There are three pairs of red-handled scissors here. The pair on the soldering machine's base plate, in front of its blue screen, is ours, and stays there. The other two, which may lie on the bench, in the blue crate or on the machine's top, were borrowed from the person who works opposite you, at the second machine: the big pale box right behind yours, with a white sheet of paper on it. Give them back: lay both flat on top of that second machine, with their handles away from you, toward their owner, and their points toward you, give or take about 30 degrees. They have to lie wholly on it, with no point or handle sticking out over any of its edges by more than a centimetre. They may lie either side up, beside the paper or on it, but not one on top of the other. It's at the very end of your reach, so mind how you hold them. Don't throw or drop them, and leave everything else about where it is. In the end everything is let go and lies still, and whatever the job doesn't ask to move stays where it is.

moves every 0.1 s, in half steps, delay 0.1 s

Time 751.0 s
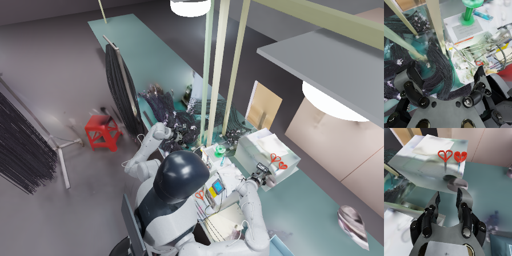C548 R619798411565541563570500428041e570744297 L494792479580559509511501401121e400797425

hold
hold
hold
hold
hold
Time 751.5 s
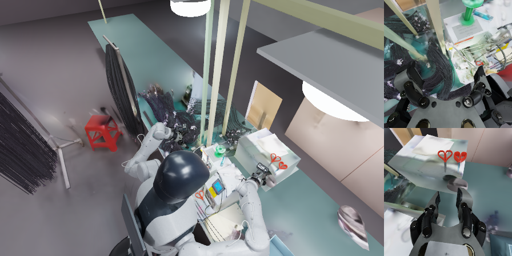C548 R620798411565541563570500428041e570744297 L494792479580559509511501401121e400797425

hold
hold
hold
hold
hold
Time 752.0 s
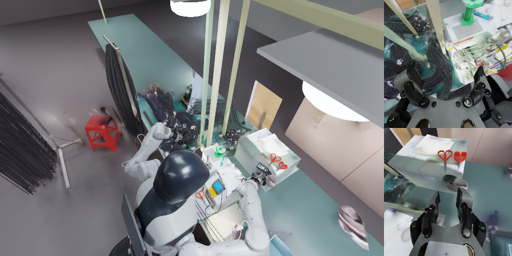C548 R620798411565541563570500428041e570744297 L494792479580559509511501401121e400797425

hold
hold
hold
hold
hold
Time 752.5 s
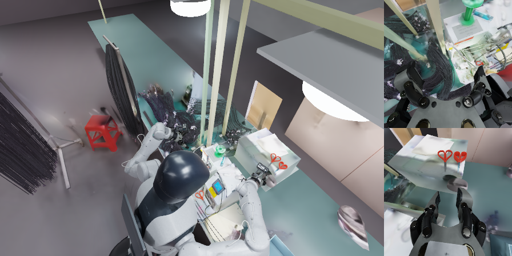C548 R620798411565541563570500428041e570744297 L494792479580559509511501401121e400797425

done
